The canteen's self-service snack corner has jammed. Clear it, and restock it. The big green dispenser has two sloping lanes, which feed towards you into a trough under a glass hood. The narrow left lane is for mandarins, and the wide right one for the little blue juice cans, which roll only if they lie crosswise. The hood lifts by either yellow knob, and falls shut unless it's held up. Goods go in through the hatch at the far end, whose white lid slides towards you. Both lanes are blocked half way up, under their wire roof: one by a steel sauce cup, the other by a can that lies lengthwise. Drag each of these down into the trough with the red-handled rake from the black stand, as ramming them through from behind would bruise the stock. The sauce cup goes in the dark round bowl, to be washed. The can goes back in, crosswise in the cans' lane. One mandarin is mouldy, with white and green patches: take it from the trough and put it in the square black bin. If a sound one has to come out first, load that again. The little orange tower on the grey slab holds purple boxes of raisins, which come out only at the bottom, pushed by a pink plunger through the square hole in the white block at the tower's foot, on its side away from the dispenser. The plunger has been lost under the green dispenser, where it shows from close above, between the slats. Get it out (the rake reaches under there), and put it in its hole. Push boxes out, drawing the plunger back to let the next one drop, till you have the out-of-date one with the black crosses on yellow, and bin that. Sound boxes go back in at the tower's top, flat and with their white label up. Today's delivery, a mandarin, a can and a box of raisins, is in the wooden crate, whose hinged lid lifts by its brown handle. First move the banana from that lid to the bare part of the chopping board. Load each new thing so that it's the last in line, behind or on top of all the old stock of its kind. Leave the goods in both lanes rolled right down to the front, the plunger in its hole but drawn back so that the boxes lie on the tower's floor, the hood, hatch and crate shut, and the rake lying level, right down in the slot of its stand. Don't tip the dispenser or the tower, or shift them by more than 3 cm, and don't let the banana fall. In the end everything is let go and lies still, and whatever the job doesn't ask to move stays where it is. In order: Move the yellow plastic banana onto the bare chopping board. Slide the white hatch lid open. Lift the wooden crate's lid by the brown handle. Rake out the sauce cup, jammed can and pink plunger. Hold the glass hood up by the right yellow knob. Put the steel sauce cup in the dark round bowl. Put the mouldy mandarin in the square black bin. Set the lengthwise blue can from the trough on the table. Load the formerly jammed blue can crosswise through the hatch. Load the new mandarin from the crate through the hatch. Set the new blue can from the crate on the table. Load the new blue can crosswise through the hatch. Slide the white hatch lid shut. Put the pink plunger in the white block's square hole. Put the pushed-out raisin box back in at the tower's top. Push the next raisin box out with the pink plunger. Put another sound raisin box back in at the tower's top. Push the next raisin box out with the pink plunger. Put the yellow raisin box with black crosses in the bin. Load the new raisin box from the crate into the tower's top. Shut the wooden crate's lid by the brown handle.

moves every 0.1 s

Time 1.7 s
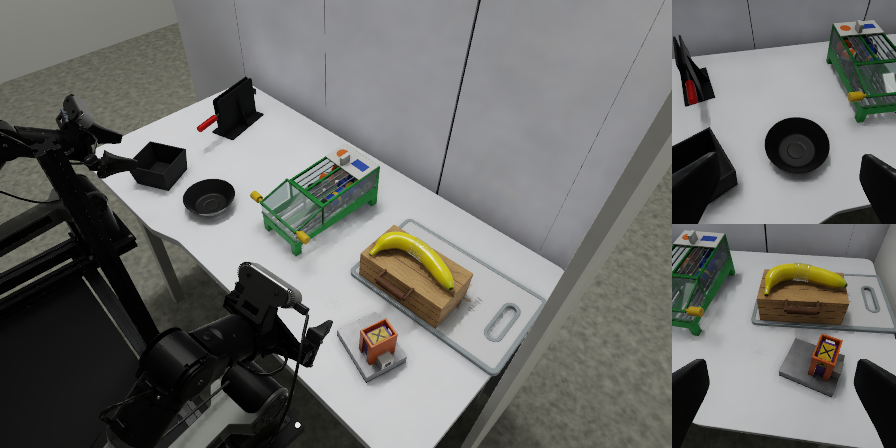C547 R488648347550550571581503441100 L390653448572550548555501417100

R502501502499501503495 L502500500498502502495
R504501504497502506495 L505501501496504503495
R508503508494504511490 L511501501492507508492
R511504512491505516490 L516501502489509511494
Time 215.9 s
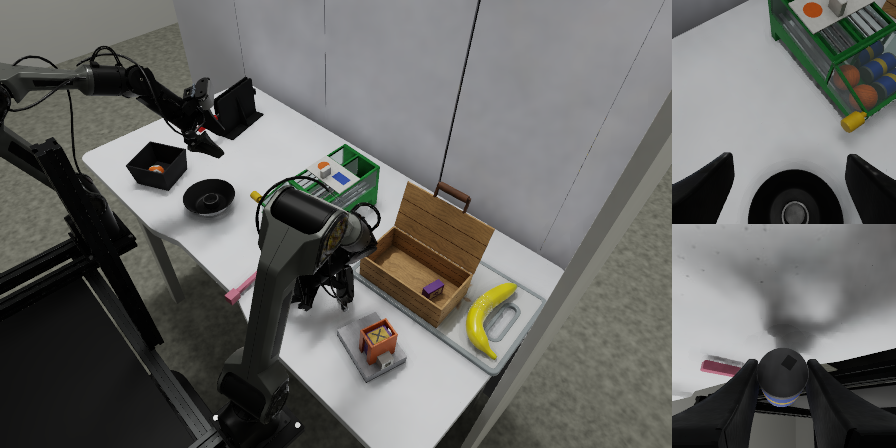C547 R475700390437578502501503400032 L435663469564577508514499401080

R494512495497499503500
R494512495498500503500
R494512495497500503500
R494510495497500502500
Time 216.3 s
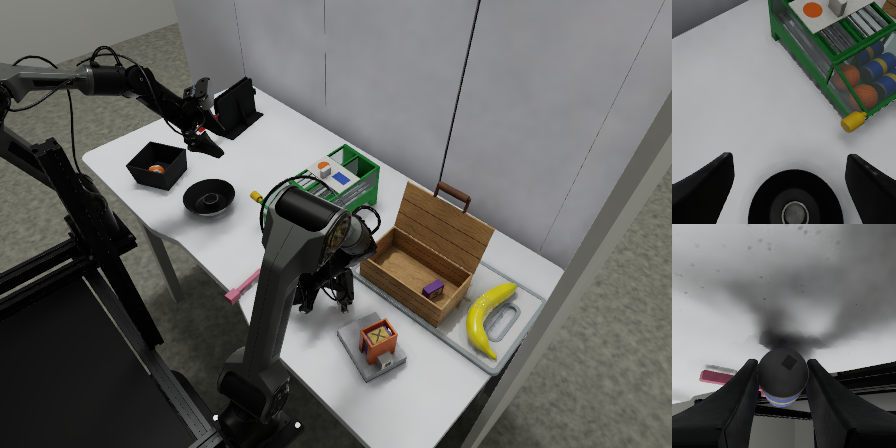C547 R475703391437578502502504400032 L435663469564577508514499401080

R494507494497500502500
R494505494497500503500
R493504493497500503500
R493504493497500503500
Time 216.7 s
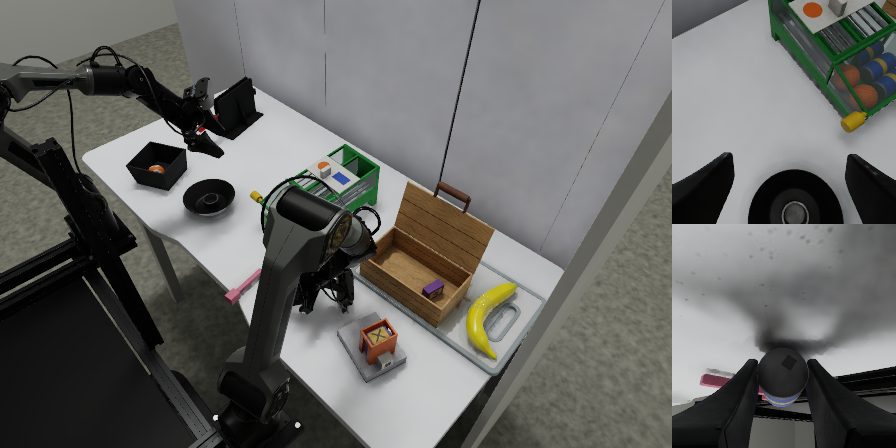C547 R475703391437578502502504400032 L435663469564577508514499401080

R493504493496500503500
R493504493496500503500
R493504493496500503500
R493504493496500503500
R493504493496500503500
R493504493497500503500
R494503494497500502500
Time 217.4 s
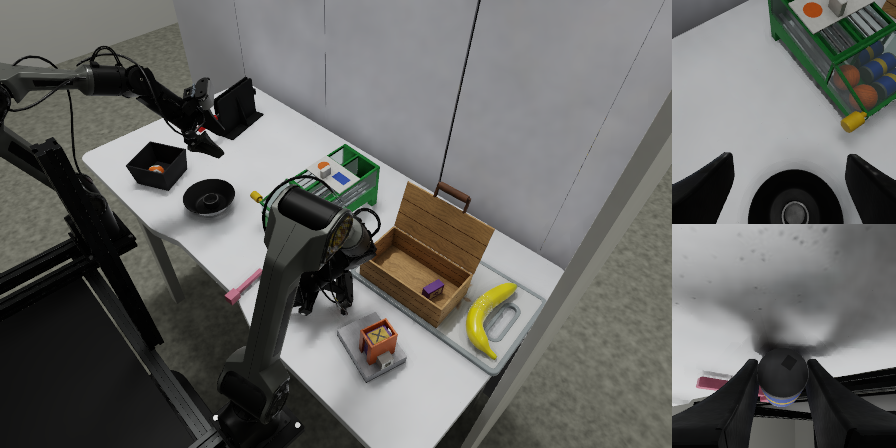C547 R475704390436577501501503400032 L435663469564577508514499401080

R495501495
R496501496
R496501496
R497501497
R497501497
R497501497
R497501497
R497501497
R497501497
R497501497
R497501497
R497501497
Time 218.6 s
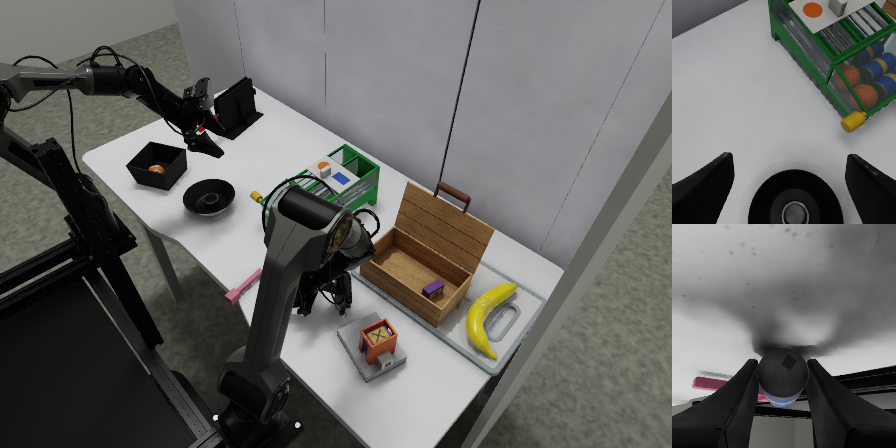C547 R474704390436577501501502400032 L435663469564577508514499401080

R498500498
hold
hold
hold
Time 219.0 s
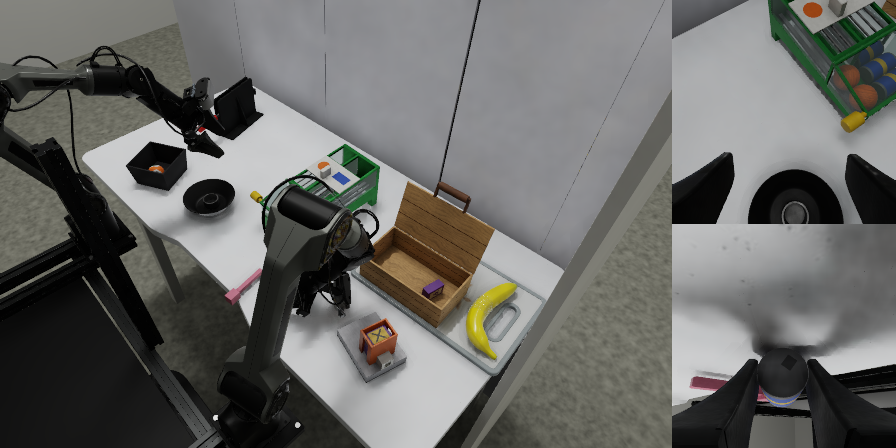C547 R474704389436577500501502400032 L435663469564577508514499401080

R500500499500499500521
R500500499500499500521
R500500499500500500512
hold
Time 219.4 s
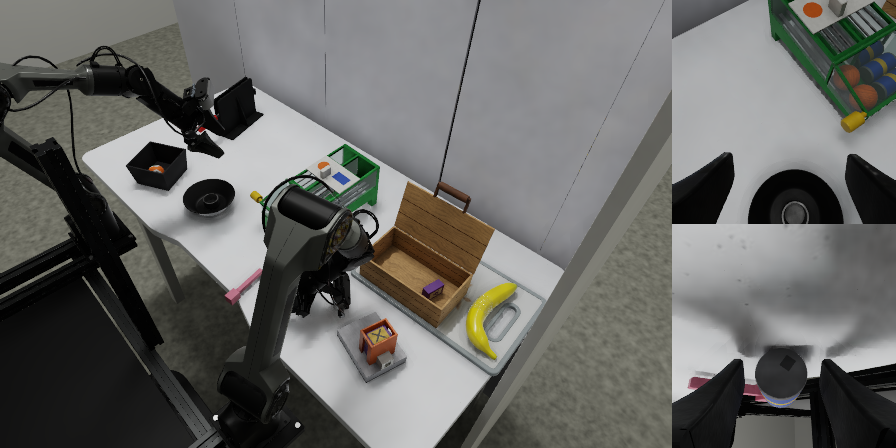C547 R473705389436576500502501400051 L435663469564577508514499401080

hold
hold
R503491502
R503482502
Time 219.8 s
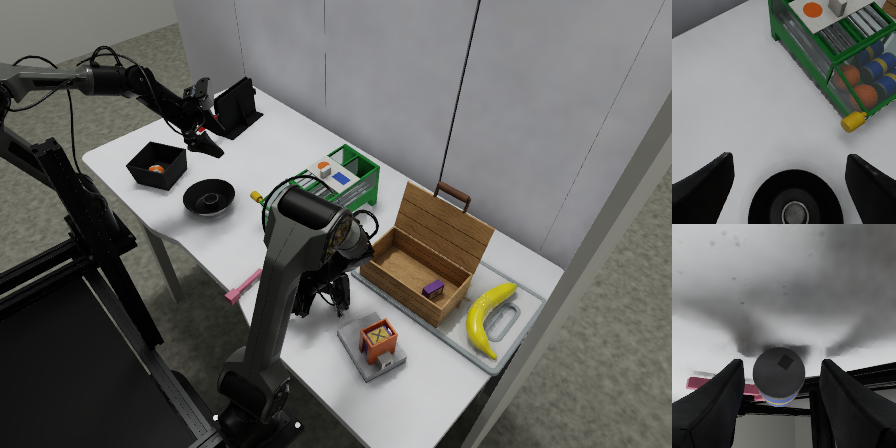C547 R473704389435576499501500400051 L435663469564577508514499401080

R504469501503499498505
R506460502505497495505
R505467502508492491517
R504478502510488489515
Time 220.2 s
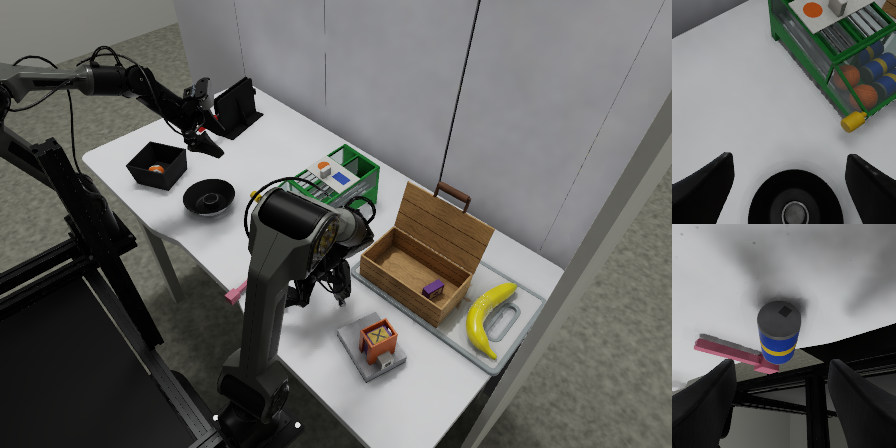C547 R473694388439579500506504400066 L435663469564577508514499401080

R502488502510484488522
R502493503511482487516
R503496505512480486512
R504497506513480486505
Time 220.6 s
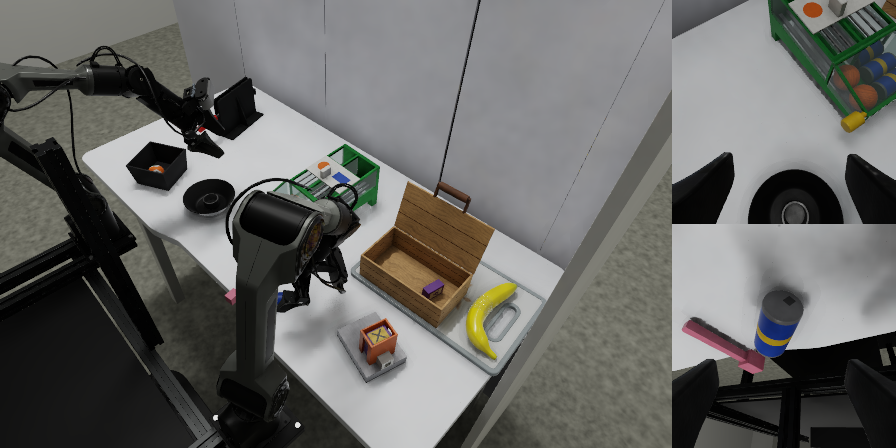C547 R472693387449586496526511404088 L435663469564577508514499401080

R504497506513479487500
R503497506512479487500
R503497505512479488500
R503497505512479488500
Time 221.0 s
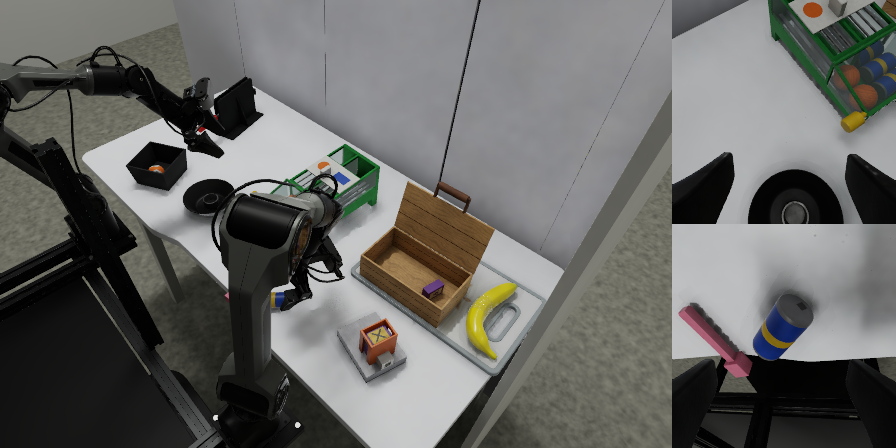C547 R472692388460591495548516414089 L435663469564577508514499401080

R503497505512479488500
R502497505511478488500
R502497505511478489500
R502496506511478489500
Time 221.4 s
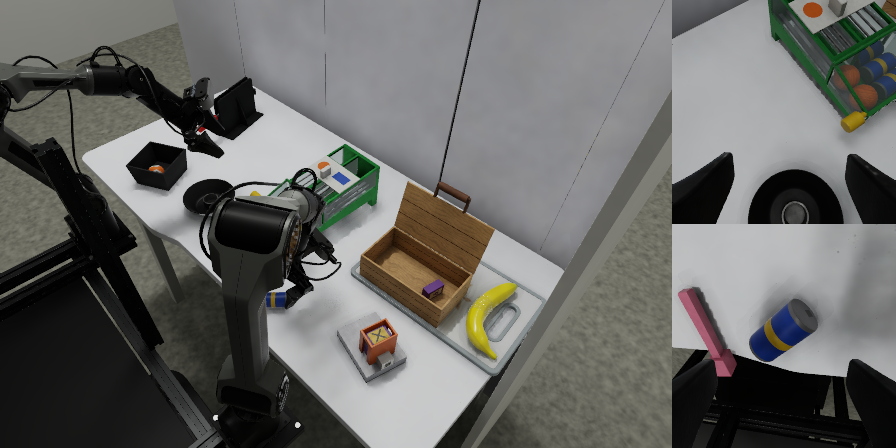C547 R471692388471596495569517430089 L435663469564577508514499401080

R502496506512478489500
R502496506512478489500
R502496506511477490500
R502496507511477490500
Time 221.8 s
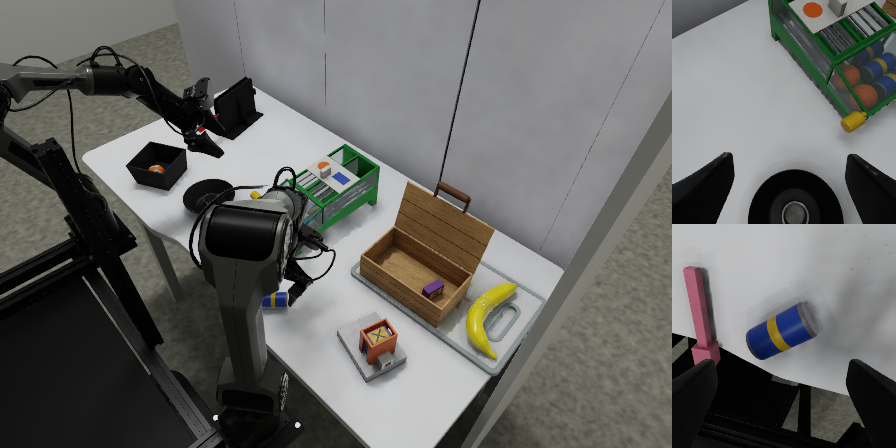C547 R470692387481598497585515450089 L435663469564577508514499401080

R502495508511477490500
R501495508511477490500
R501495508511477490500
R501495508511477491500
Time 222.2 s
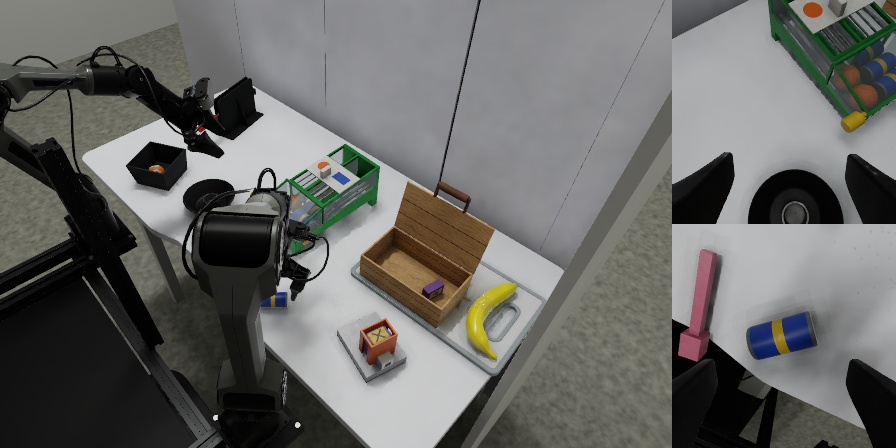C547 R470692387491600502596509474089 L435663469564577508514499401080

R501494508510477491500
R500494508510477491500
R500494508509481493500
R500495508508485495500
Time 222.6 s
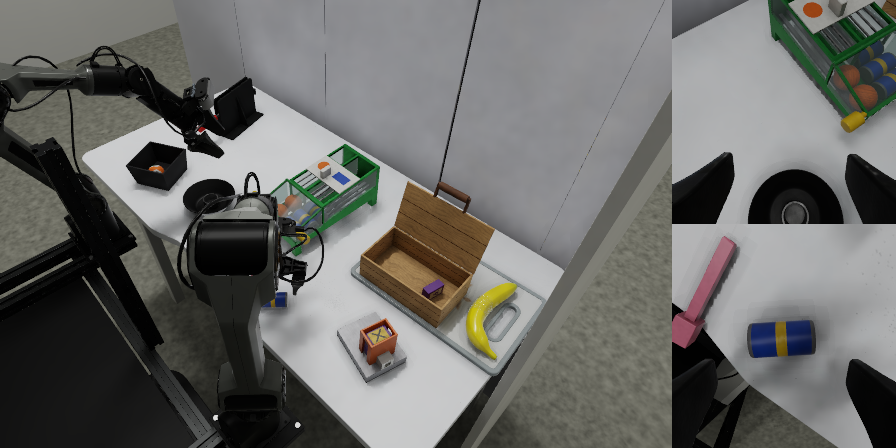C547 R470692387498600506600503496089 L435663469564577508514499401080

R501495508506491497500
R501495508505495498500
R501495507505497499500
R501495507505498499500
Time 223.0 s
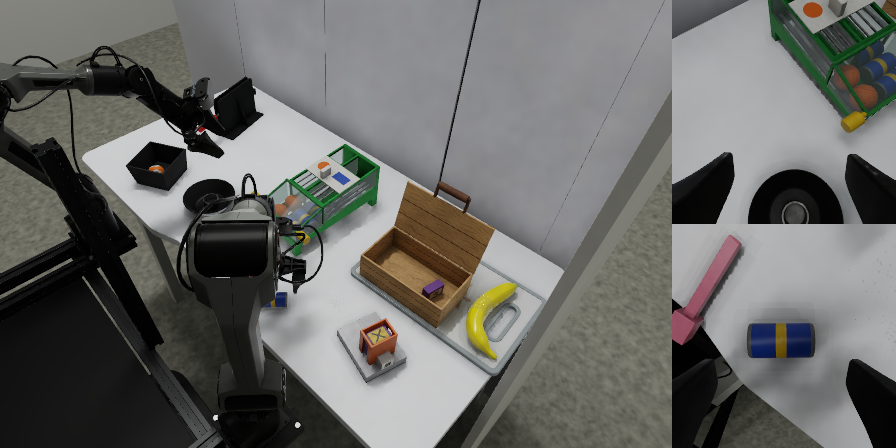C547 R470692387499600507600501501089 L435663469564577508514499401080

R501495507504498499500
R501494507504498500500
R501494507504498500500
R501494507504499500500
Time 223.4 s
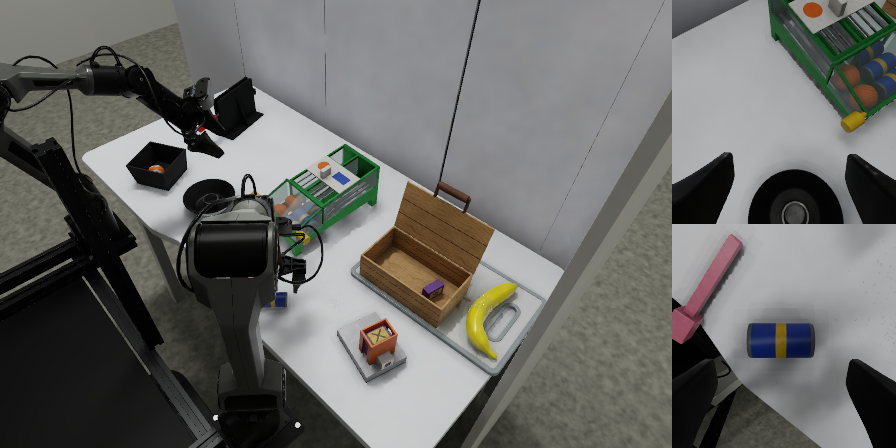C547 R470692387499600508600501502089 L435663469564577508514499401080

R501495507504499500500
R501495507504499500500
R501495507504499500500
R501494507504499500500
R501494507504499500500
R501495507504500500500
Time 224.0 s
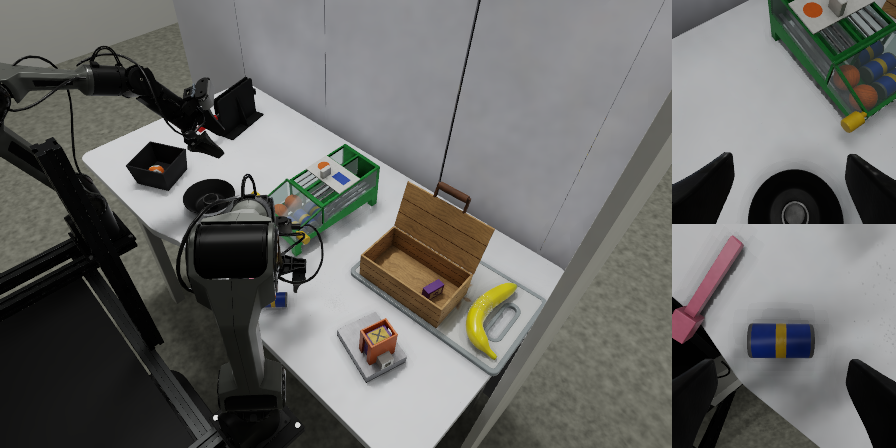C547 R470692387499600508600501502089 L435663469564577508514499401080

R501496506504500500500
R501496506503500500500
R501496506503500500500
R501497505
R501497505
R501496505
R501496505
R501497505
R501497505
R501496505
R501496505
R501497505
R500501506503500500495
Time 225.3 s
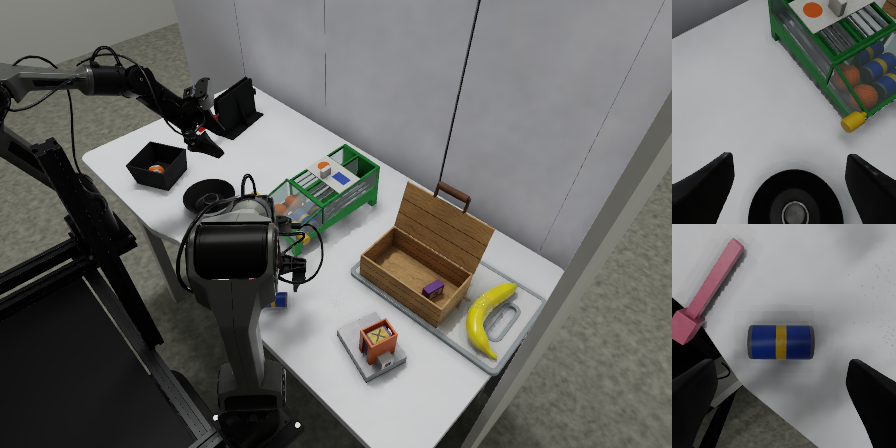C547 R470692388499600509600501502089 L435663469564577508514499401080

R500505507503500500495
R500513507502500500490
R500518507502500500492
R500518506
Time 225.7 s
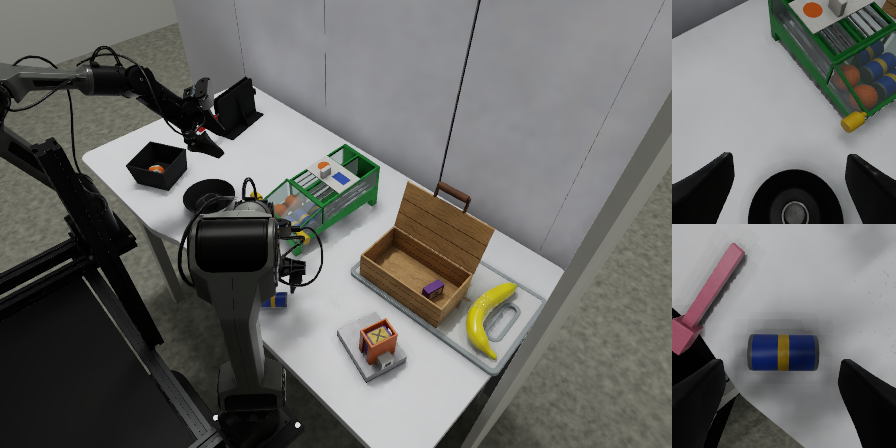C547 R469695389498599510600501503077 L435663469564577508514499401080

R501516506
R501513506
R502512505
R502510505
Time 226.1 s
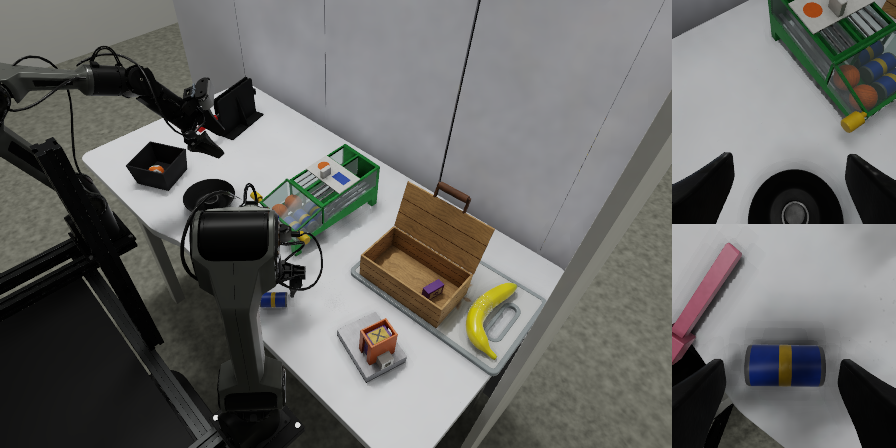C547 R469699390498599511600501503077 L435663469564577508514499401080

R502509504
R502509504
R502509504
R501506504
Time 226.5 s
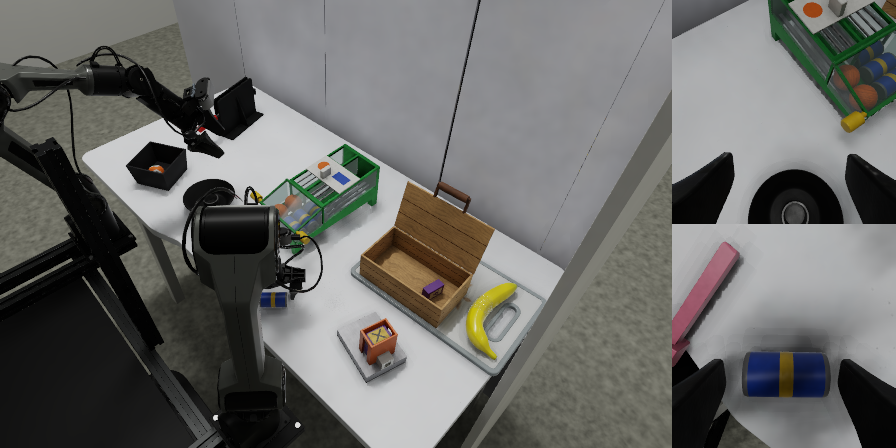C547 R469702390498599511600501503077 L435663469564577508514499401080

R501504503
R502502503
R502502503
R502501503
R502501503
R502501503
R502501503
R502501503
R502501503
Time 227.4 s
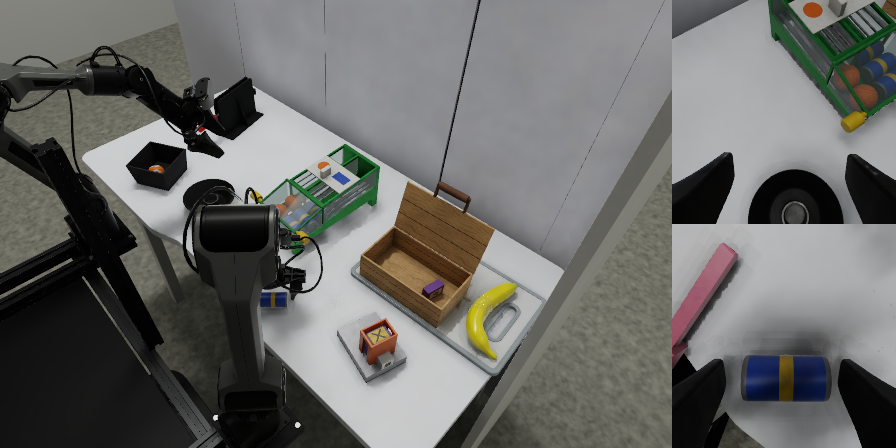C547 R469703390498599511600501503077 L435663469564577508514499401080

R501501502
hold
hold
hold
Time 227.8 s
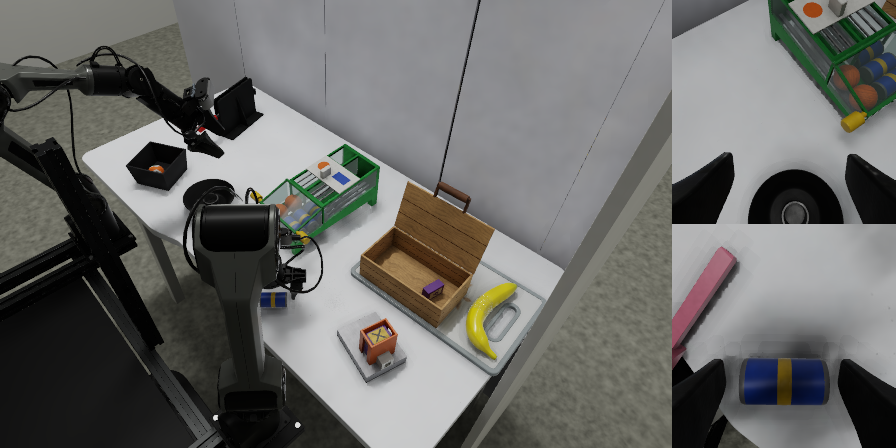C547 R469703391499599512600501503077 L435663469564577508514499401080

hold
R500500500500500500495
R500500500499500500495
R500500500499500500490
R500500500500500500490
